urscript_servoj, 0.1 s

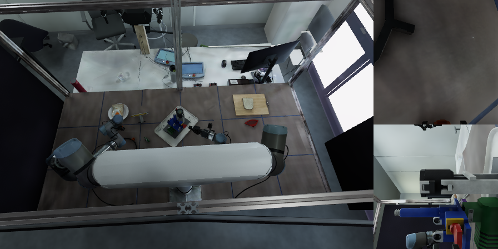R joints 24 -69 97 -168 -80 285, 466 -79 157, 46 89 0, 0 0 -100, 20. L joints -51 -100 -86 -108 -103 160, 559 599 39, 17 34 -92, 41 83 38, 41. Camera -192 -6 1651, 42 -3 -91, -7 -100 0
servoj([0.4110, -1.2118, 1.6919, -2.9385, -1.3876, 4.9700]) # right
rq_move(198) # right
servoj([-0.8974, -1.7523, -1.5082, -1.8866, -1.7988, 2.7956]) # left
rq_move(137) # left

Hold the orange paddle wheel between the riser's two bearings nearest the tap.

rq_move(195) # right
servoj([-0.8945, -1.7596, -1.4974, -1.8919, -1.7969, 2.7946]) # left
rq_move(140) # left
